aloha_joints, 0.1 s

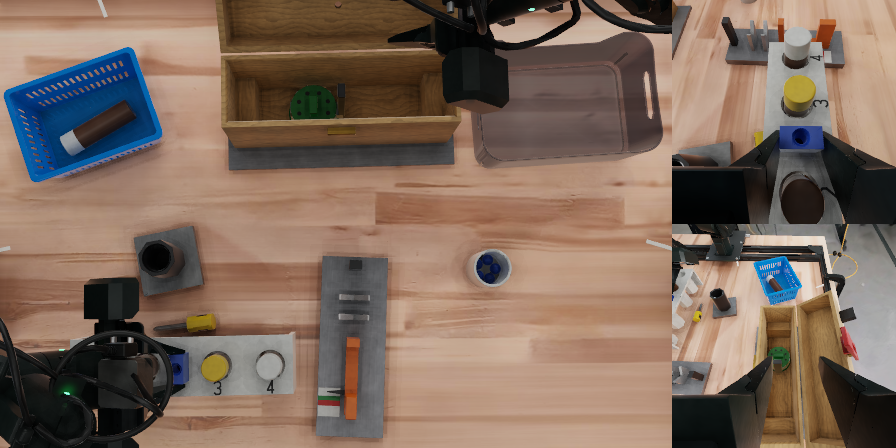R joints -42 103 95 -42 -31 -32, 246 -56 248, 0 74 -68, 100 1 1, 35. L joints -22 65 31 -16 -15 -17, -67 171 95, 2 -66 -75, -100 -2 -1, 30. Camera 2 1 858, 11 0 -99, 0 -100 0
[-0.380, 1.142, 0.543, -0.281, -0.270, -0.297, 0.37, -0.741, 1.792, 1.652, -0.741, -0.545, -0.554, 0.43]

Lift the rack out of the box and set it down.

[-0.376, 1.158, 0.522, -0.235, -0.264, -0.296, 0.00, -0.741, 1.792, 1.652, -0.741, -0.545, -0.554, 0.42]
